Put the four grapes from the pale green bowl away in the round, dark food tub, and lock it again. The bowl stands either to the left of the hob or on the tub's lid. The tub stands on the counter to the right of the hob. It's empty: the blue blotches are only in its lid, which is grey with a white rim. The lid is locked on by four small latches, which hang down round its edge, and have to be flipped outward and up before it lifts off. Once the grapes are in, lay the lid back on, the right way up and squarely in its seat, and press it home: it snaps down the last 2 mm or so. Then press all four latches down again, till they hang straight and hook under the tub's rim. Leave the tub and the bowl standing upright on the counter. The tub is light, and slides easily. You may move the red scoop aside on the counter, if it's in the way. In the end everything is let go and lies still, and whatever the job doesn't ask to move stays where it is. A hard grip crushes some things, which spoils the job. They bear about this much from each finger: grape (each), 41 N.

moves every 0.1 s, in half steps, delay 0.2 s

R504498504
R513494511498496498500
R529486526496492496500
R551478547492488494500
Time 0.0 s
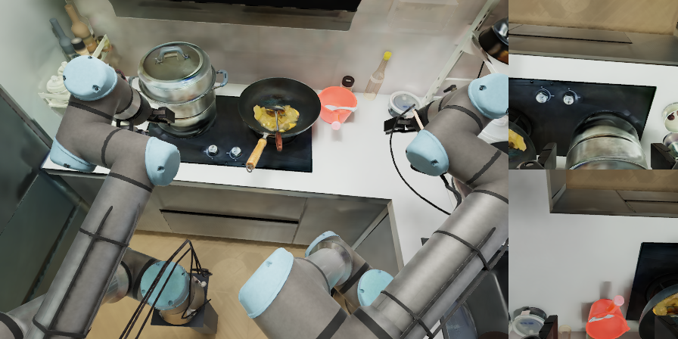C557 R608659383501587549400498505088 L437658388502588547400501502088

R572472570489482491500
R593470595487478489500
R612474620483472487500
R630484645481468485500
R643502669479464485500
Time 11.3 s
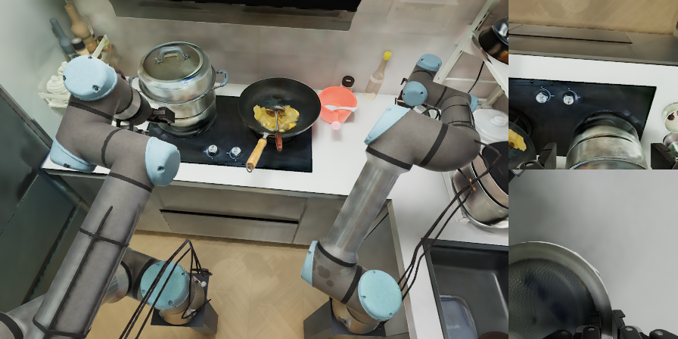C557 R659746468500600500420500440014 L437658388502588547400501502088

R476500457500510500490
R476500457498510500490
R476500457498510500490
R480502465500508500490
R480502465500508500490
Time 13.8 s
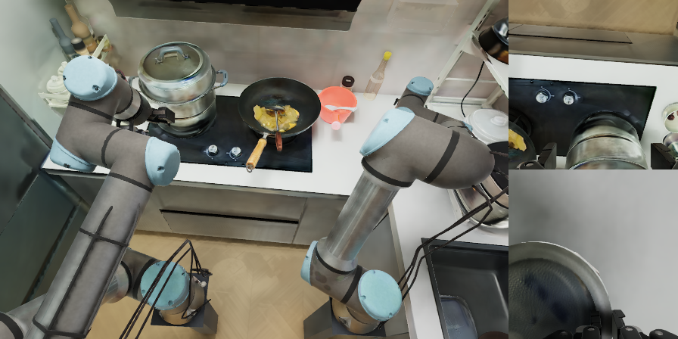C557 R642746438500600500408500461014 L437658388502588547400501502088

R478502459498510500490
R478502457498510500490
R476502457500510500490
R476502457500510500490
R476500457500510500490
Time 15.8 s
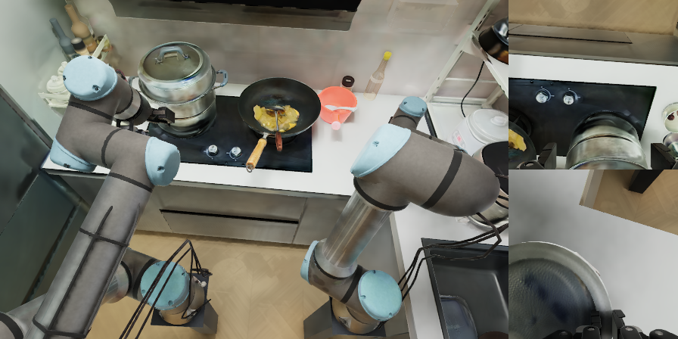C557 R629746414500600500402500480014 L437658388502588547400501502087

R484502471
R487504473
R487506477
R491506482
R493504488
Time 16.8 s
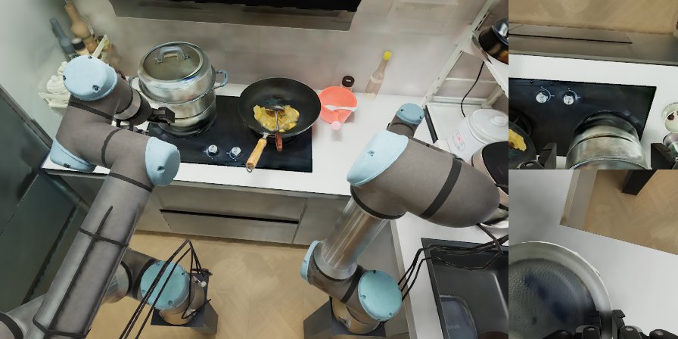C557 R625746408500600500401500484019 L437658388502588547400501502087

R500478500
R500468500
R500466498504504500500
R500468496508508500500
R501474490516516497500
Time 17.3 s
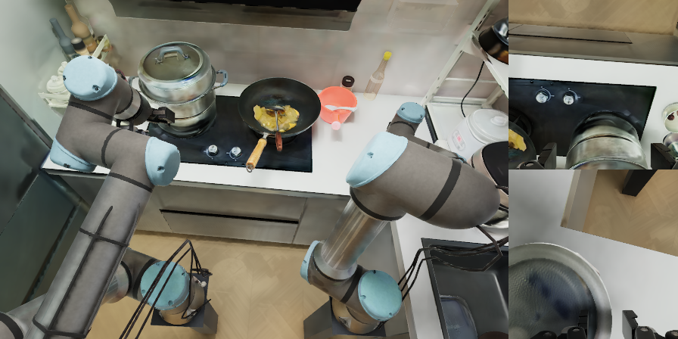C557 R625744408500600500401500484035 L437658388502588547400501502087

R503480482524522495500
R505482476532530492506
R506484470540538492506
R508486466544542492509
R508486466546544492509
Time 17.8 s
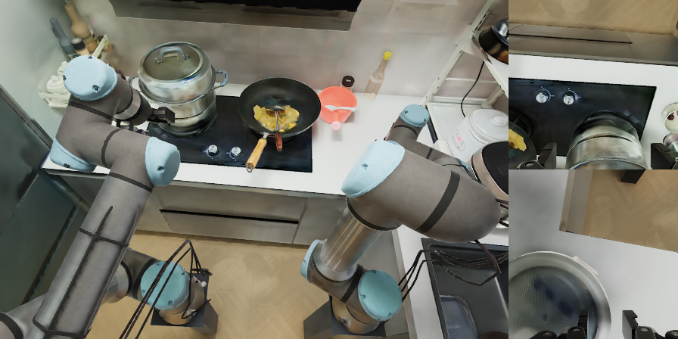C557 R625740406503600509400503493035 L437658388502588547400501502087

R507490472538534494500
R507490474536532494505
R505490474534530494500
R505490476532530494500
R505490476530530494506
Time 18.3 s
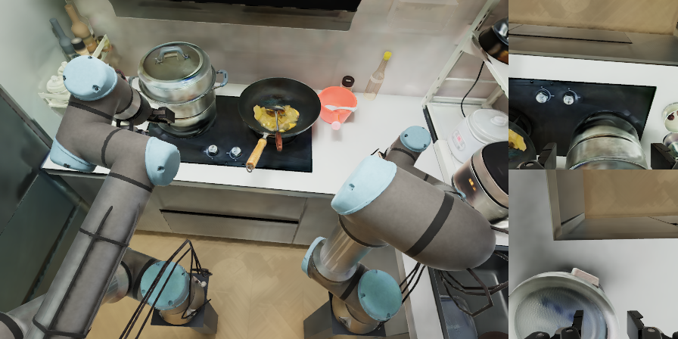C557 R627738401510595528401507514043 L437658388502588547400501502087

R505492478530528494500
R505492480528526495500
R505492480526524495500
R505494482522522495500
R503494484520520495500
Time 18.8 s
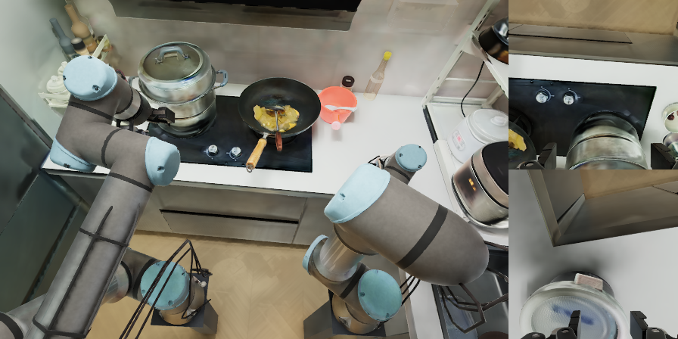C557 R627737398519589541405506530049 L437658388502588547400501502087

R503494484520518495500
R503494486518516495500
R503494486516514497500
R503496488514514497500
R501496490512512497500
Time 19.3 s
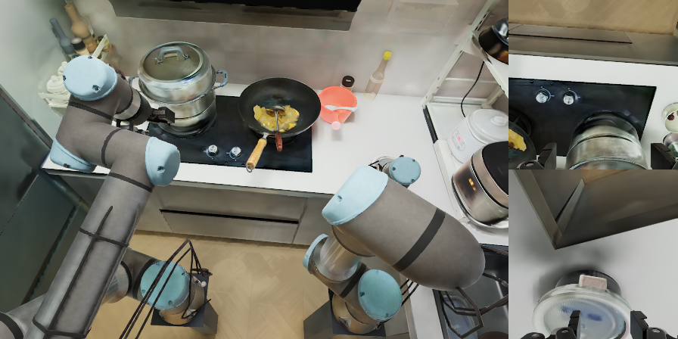C557 R628736395525584548408505540049 L437658388502588547400501502087

R502498492512510497505
R502498492510510497505
R502498492510508497505
R502498492510508499505
R504498492510508499500
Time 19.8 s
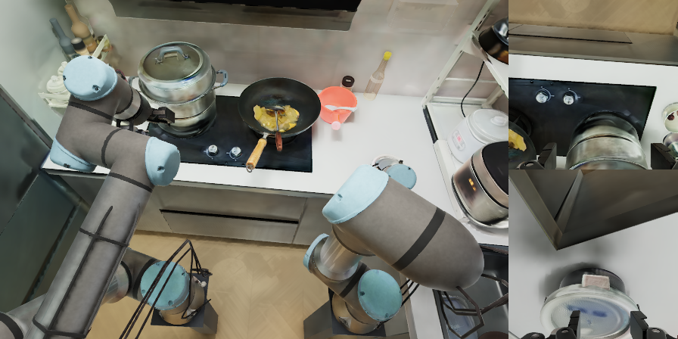C557 R628735394530580552411503546052 L437658388502588547400501502087

R502498492510510499500
R502498492510510499500
R502498492510510497500
R502498492508510498500
R502500492508508498500
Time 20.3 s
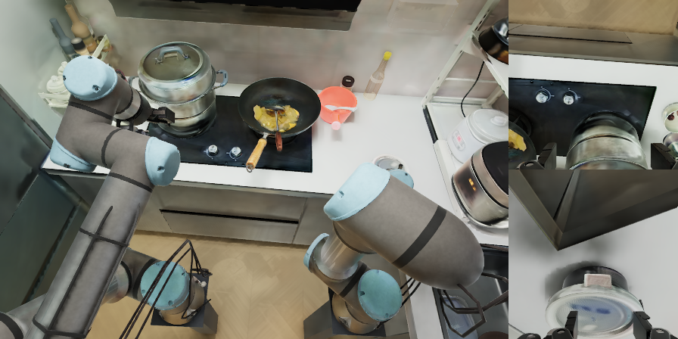C557 R629735393533577554413501550054 L437658388502588547400501502087

R502500492508508498500
R500500494506506500500
hold
hold
hold
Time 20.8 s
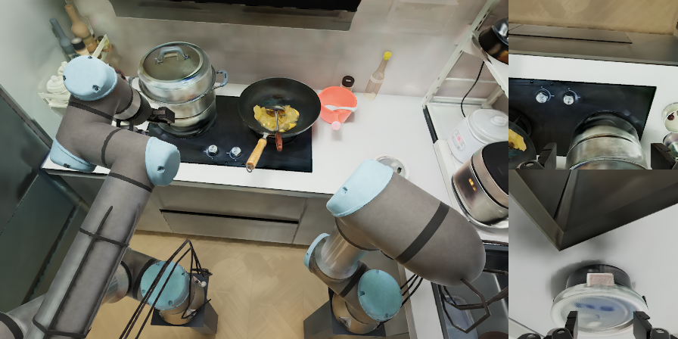C557 R629734392536575556416500554054 L437658388502588547400501502087

hold
hold
hold
hold
R502512502
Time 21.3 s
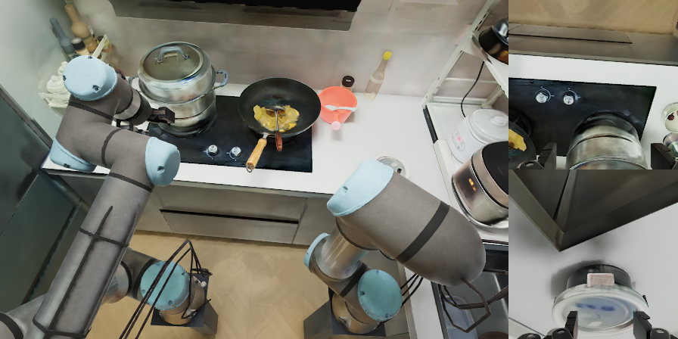C557 R629734391536574556416500555054 L437658388502588547400501502087

R502524502
R502536504
R502542504500498500500
R502546504
R502548504
R502548504
R502548504
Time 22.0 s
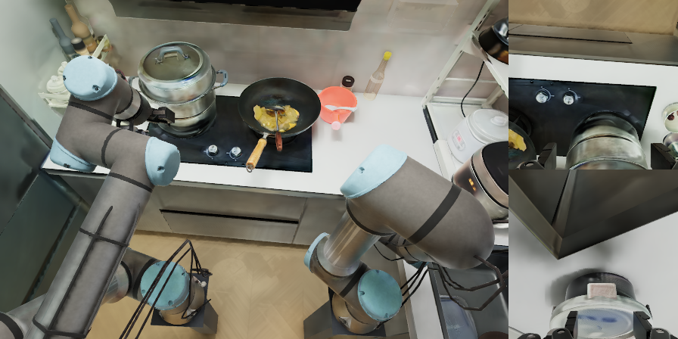C557 R629740392536574556416500554054 L437658388502588547400501502087

R502538502
R502540504
R502540504500498500500
R502542506
R507542510
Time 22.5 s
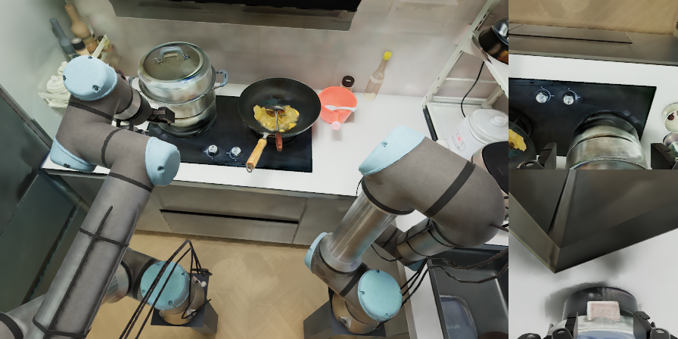C557 R630746392536574556416500554054 L437658388502588547400501502087

R509540516
R513540521
R515538525
R513532523
R509522516
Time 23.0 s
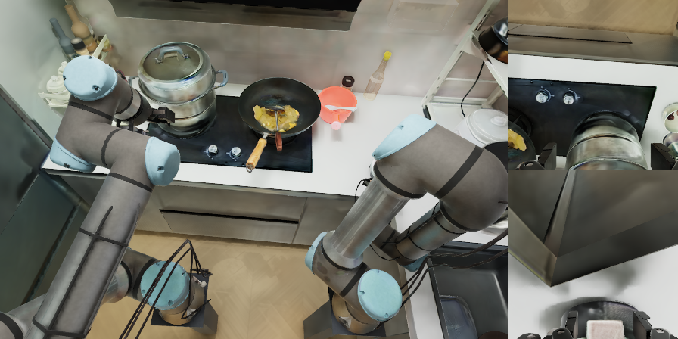C557 R631753394535575557416499554054 L437658388502588547400501502087

R507512510
R502506506500498498460
R502502504500498498460
R500502502500498498460
hold
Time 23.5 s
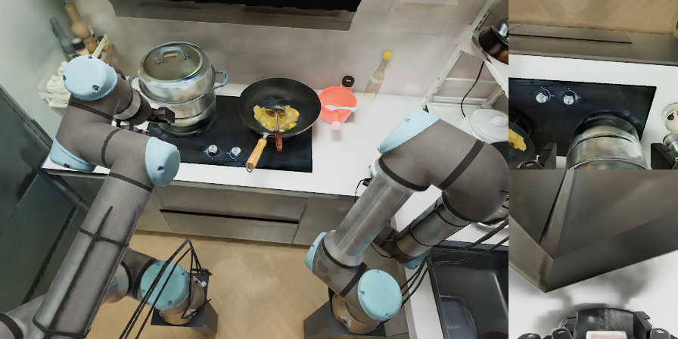C557 R632756396535574557415500553054 L437658388502588547400501502087

R500500502500500500462
R500500500500500500465
R492500502490512507465
R484500503483524513465
R478498503475534519490
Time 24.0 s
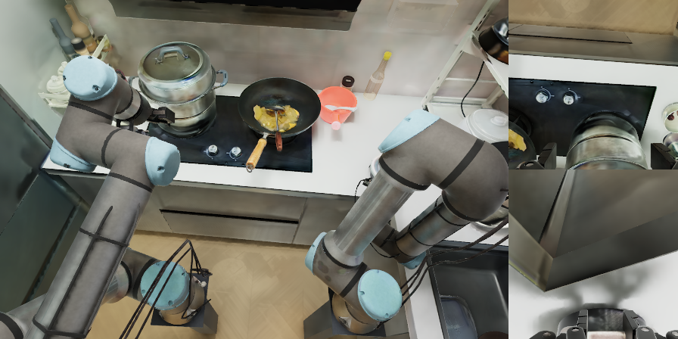C557 R632756396536574557415500553036 L437658388502588547400501502087

R472498505469542524490
R468496506467544528490
R464496508468546530490
R464496510470546532490
R465494512470546534490
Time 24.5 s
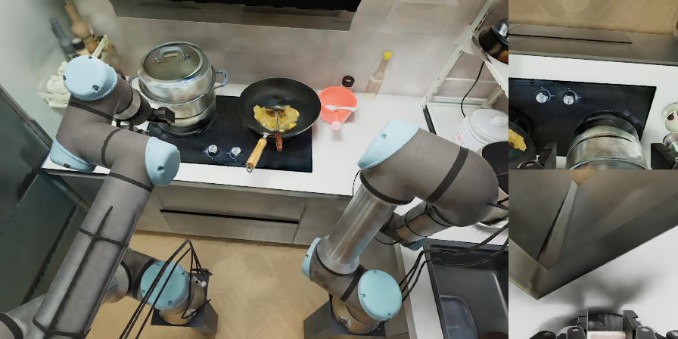C557 R630756397536584541426500567036 L437658388502588547400501502087

R465494514472548536490
R467492516474548535490
R467492518476548537490
R469490520476548537490
R471490524480548539490
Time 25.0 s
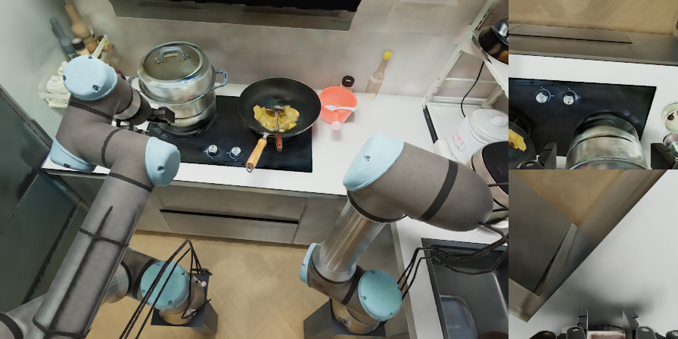C557 R625756400528594519444500583036 L437658388502588547400501502087

R471490526480548541490
R473490527484548543490
R475490527484548543490
R478490529488548543490
R482490531490548545490
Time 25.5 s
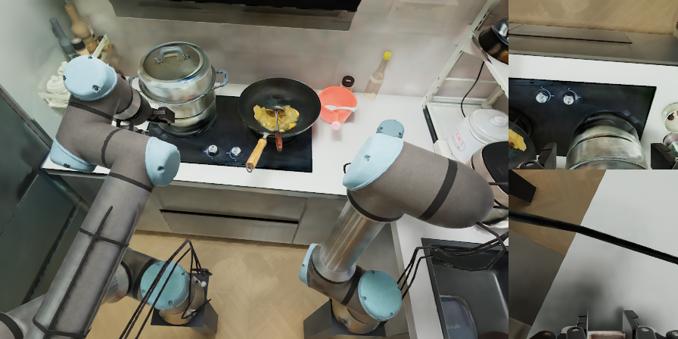C557 R621754403510599504466500594036 L437658388502588547400501502087

R484490533492548544490
R486488535494548544490
R488488537496548544490
R490488539498548544490
R494488540500548546490
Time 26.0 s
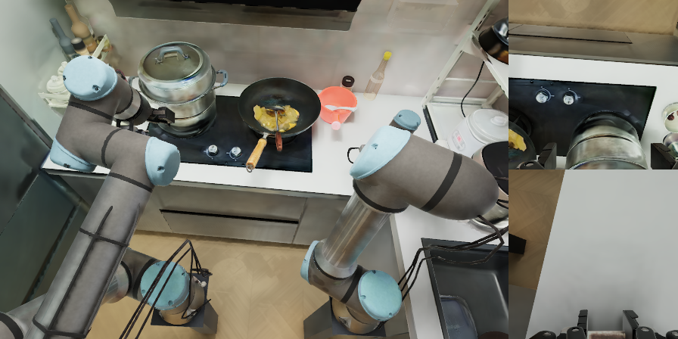C557 R618753408488599499490500600036 L437658388502588547400501502087

R496486540502548546490
R500486540504548546490
R502486540506548544490
R504486540510548544490
R508486542512548543490
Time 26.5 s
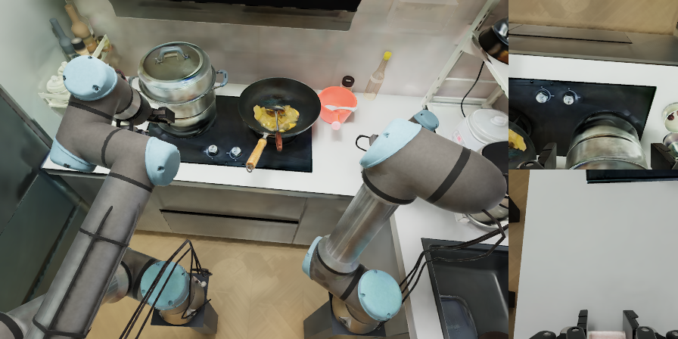C557 R617751414465594506515500599036 L437658388502588547400501502087

R508488532510536534490
R505492520507526524490
R503494510505514514519
R500498504502508506519
R500496500500504502519
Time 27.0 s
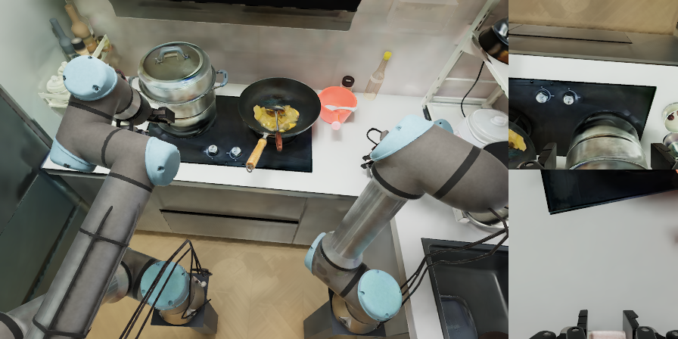C557 R618749420451585519535500593036 L437658388502588547400501502087

R500494500498502498519
R502482498493502482514
R504472498486500469500
R504462498482500455500
R506456498479498445500
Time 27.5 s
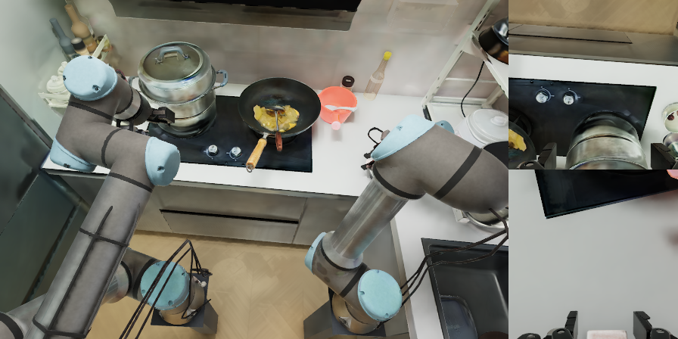C557 R618749420451585520538500593054 L437658388502588547400501502087

R508460496483494447500
R510464491489490450500
R513472483498480456500
R515480477504472460500
R516488467508462462500
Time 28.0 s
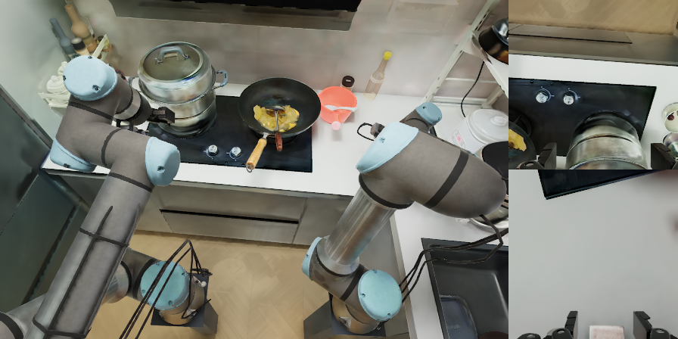C557 R618744419474596511536499593054 L437658388502588547400501502087

R518492463512454461500
R520494459514448461500
R520496457514446461500
R522496457516444461500
R522496455516444461500
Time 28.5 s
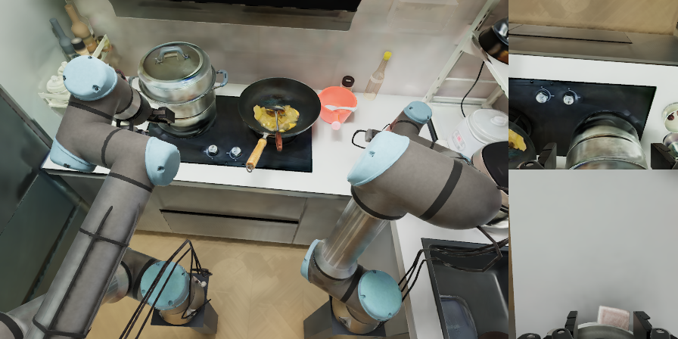C557 R621742415492599512516490598054 L437658388502588547400501502087

R522496455516444461500
R522496455516444461500
R522496455516444461500
R522496455514444461500
R522496455514446461500
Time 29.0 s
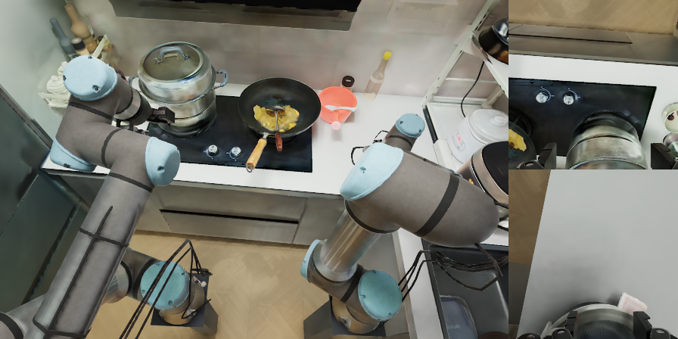C557 R624742408507598520483481597054 L437658388502588547400501502087

R520496455514446461500
R520494455516446461500
R520494457516446461500
R514494467512458469500
R514492469511460471500
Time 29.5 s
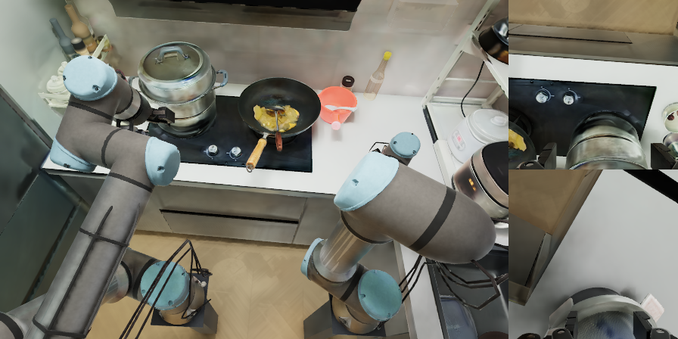C557 R627741402518593532453480586054 L437658388502588547400501502087

R513490471511462473500
R511490475509466476500
R513484473511460473500
R512480469512456469500
R514476467514452467500
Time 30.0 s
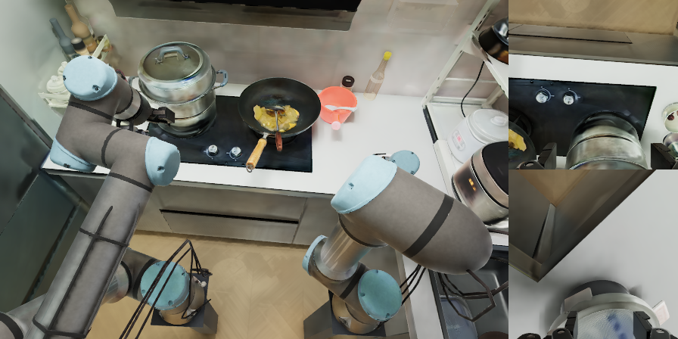C557 R629740397524588542433484572054 L437658388502588547400501502087

R514474465516448463500
R514472465516446463500
R514472465516446461500
R511478473512458469500
R507484482507472480500
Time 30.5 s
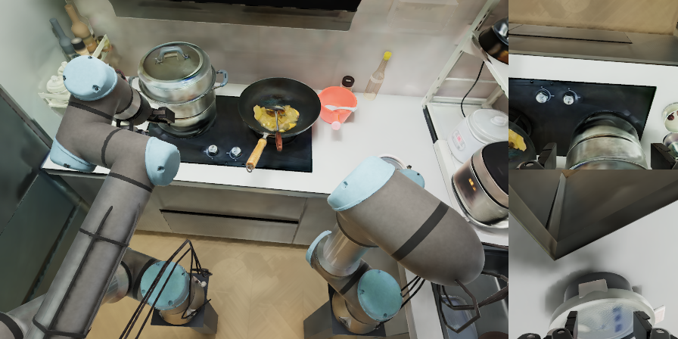C557 R631737392526580555415492552054 L437658388502588547400501502087

R505490488503484488500
R504494494502492494500
R502498496
hold
hold
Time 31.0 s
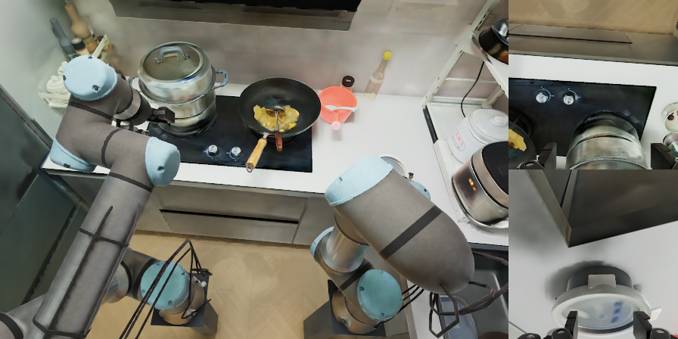C557 R632735390525575562408500538054 L437658388502588547400501502087

hold
hold
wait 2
R500512502
R500524504
R500536504
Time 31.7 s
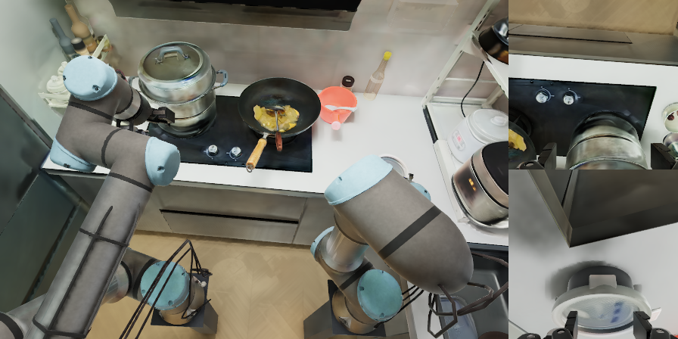C557 R633735389525574562407500538054 L437658388502588547400501502087

R500542504
R500546504
R500548504
R500550506
R500550506
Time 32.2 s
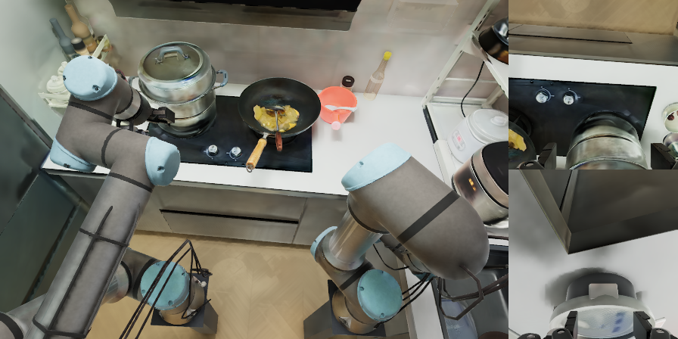C557 R633740390525574562407500538054 L437658388502588547400501502087

R500540504
R500540504
R500540506
R500542506
R503542512
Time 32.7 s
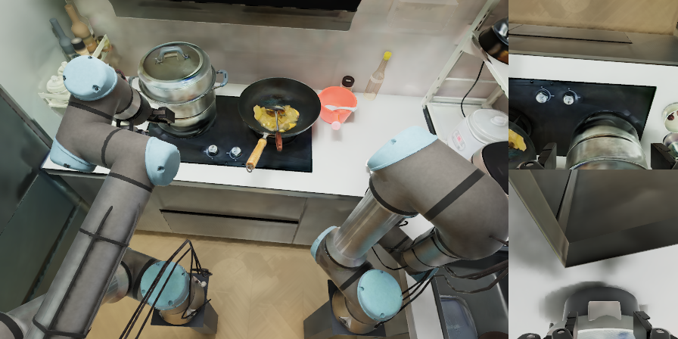C557 R633746391525574562407500538054 L437658388502588547400501502087

R505542518
R507540524
R509540528
R509534524
R507524518
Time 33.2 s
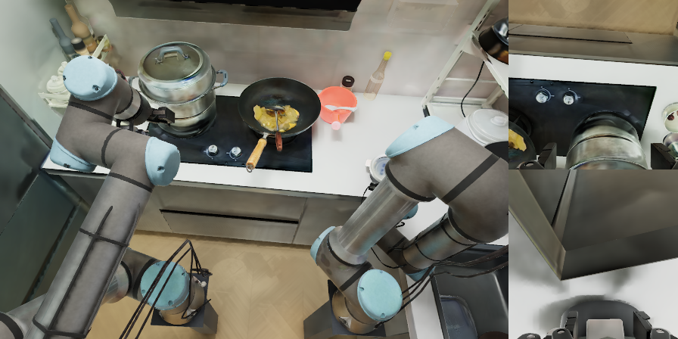C557 R633752393525574562407500538054 L437658388502588547400501502087

R505514510
R502508506500498500460
R502504504500498500460
R500502502500498500460
hold
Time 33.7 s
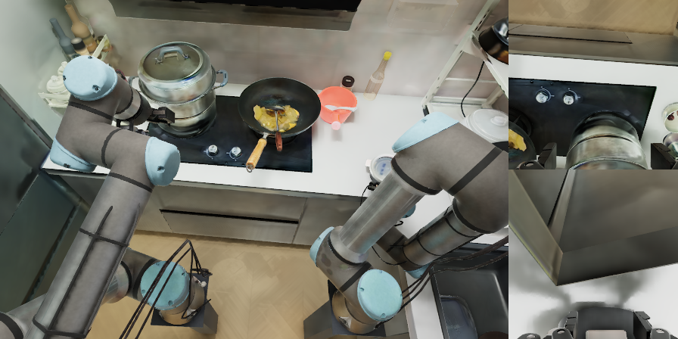C557 R634756395525574562407500538054 L437658388502588547400501502087

R500500500500500500462
R500500500500500500465
R492500500490514505465
R484500499480526509465
R476500501471538514490
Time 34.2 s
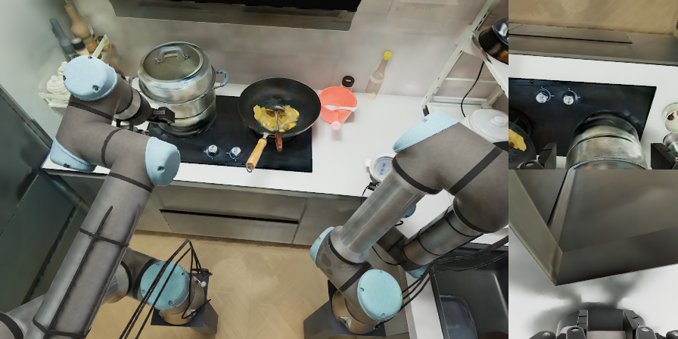C557 R634756395525574562407500537036 L437658388502588547400501502087

R468498502467546518490
R464498504465550522490
R460496504463552524490
R458496506465552526490
R458494508465552528490
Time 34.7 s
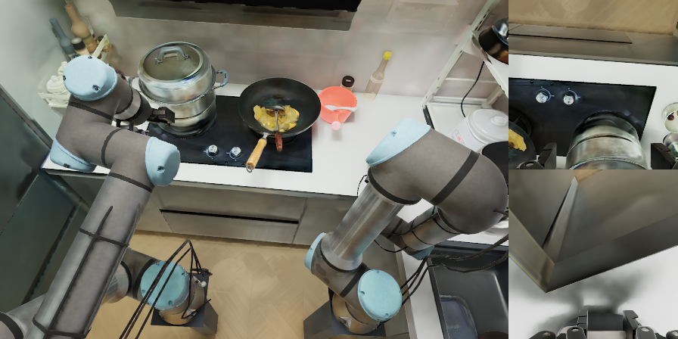C557 R632756396529584546416499554036 L437658388502588547400501502087

R461492512468552530490
R463492514468554532490
R463490518470554534490
R465490520472554536490
R465490524474554535490
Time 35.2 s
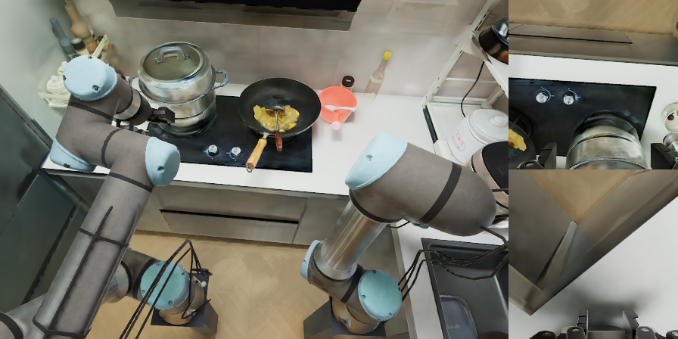C557 R626756398525594523434499575036 L437658388502588547400501502087

R467490526478554537490
R469490528480552539490
R470490530482552541490
R474490531484552541490
R476488535486554543490
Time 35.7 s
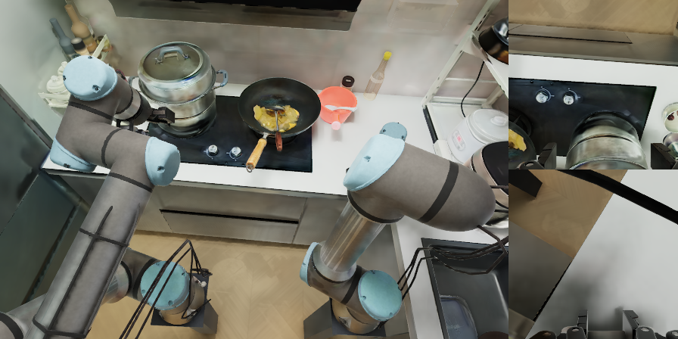C557 R621754402510599505458499591036 L437658388502588547400501502087

R480488537488554543490
R482488539490554543490
R486488541492554544490
R488488541494554544490
R492488542498554544490
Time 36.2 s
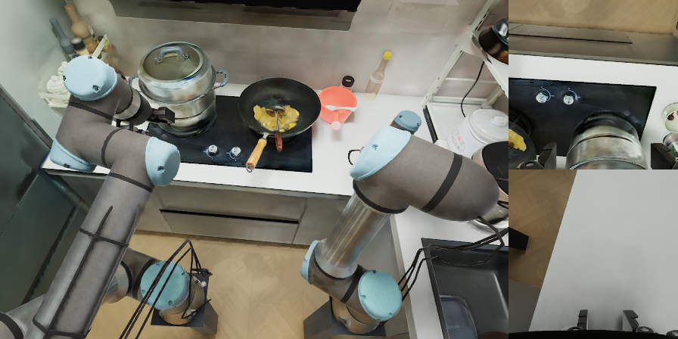C557 R618753407487599499484499599036 L437658388502588547400501502087

R496486542500554544490
R500486544504554544490
R502486544506554544490
R506486544508554544490
R508486544510552544490
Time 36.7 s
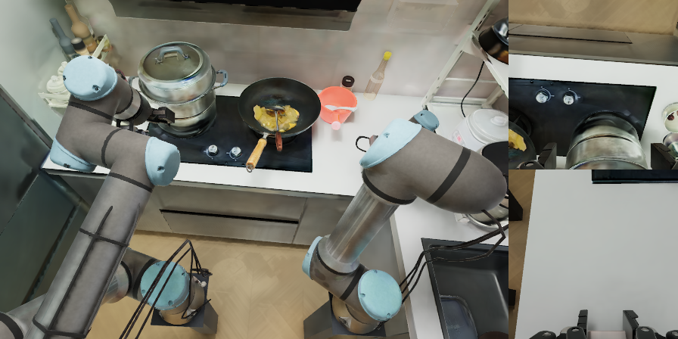C557 R617751414465594505513499599036 L437658388502588547400501502087

R508488534508540532490
R507492522505528522490
R503496512503516512519
R500498506502508506519
R500498502500504502519
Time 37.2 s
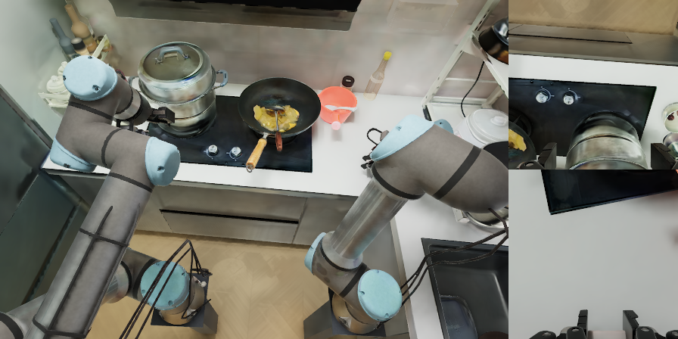C557 R618749420451585519536500593036 L437658388502588547400501502087

R500494500498502498519
R500484498493500482514
R502472498486500469500
R504462498482498455500
R506456498479498445500
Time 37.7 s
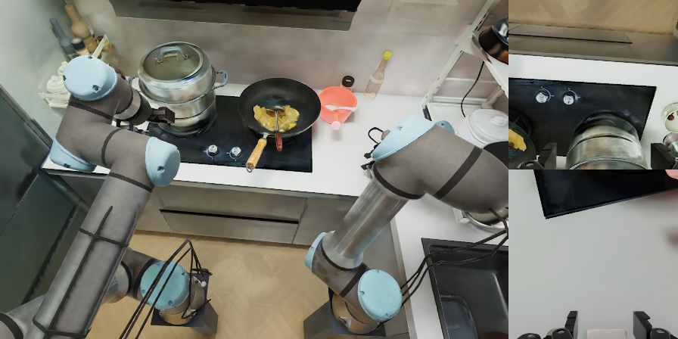C557 R618749420451585520538501592054 L437658388502588547400501502087

R508460496483494447500
R508464492489490450500
R511474483498480456500
R515480477504470460500
R516488467508460462500
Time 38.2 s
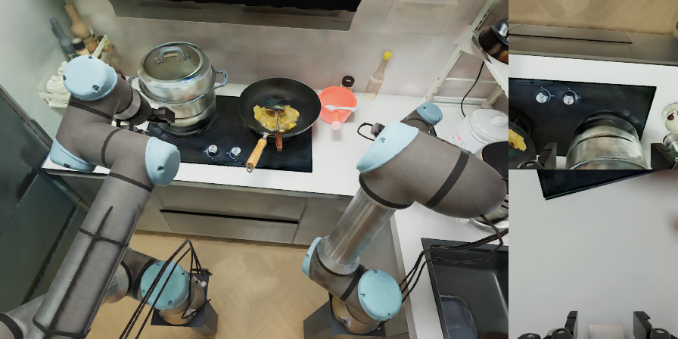C557 R618744419474596511536500593054 L437658388502588547400501502087

R518492463512452461500
R520494459514448461500
R520496457514446459500
R520496457516444459500
R520496457516444459500
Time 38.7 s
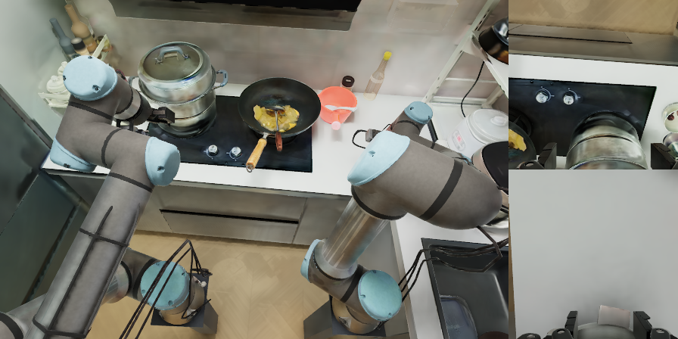C557 R621742415491599512516490598054 L437658388502588547400501502087

R520496457516444461500
R520496455514444461500
R522496455514444461500
R522496455514444461500
R522496455516444461500
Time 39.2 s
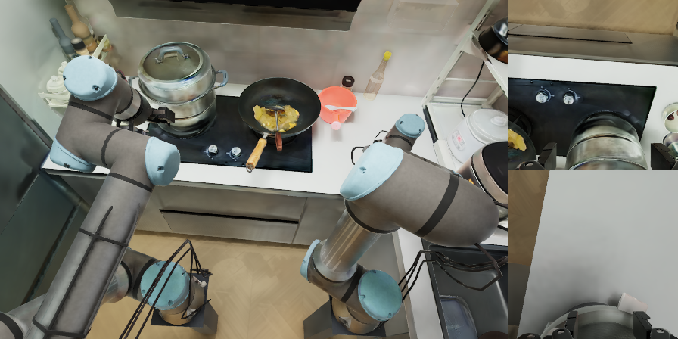C557 R624742408506598520484481597054 L437658388502588547400501502087

R522496455516444459500
R522494457516444459500
R520494457516444461500
R514494467510456469500
R512492469511460471500
